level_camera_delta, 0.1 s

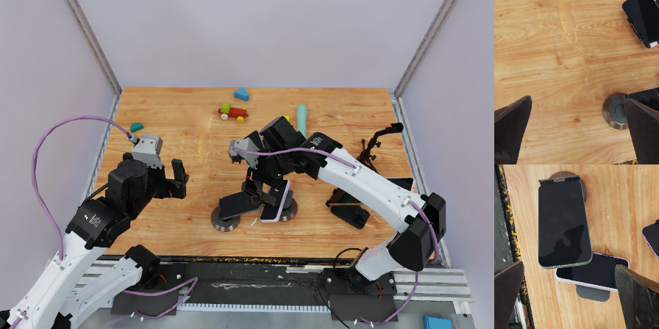R 17 749 382, -63 77 8, 16 3 99, 91. L -213 704 396, 22 46 86, 98 -8 -21, 91. Camera 959, -1 86 51, 100 1 0

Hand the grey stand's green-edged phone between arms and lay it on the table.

R492501495500491500500 L500500500
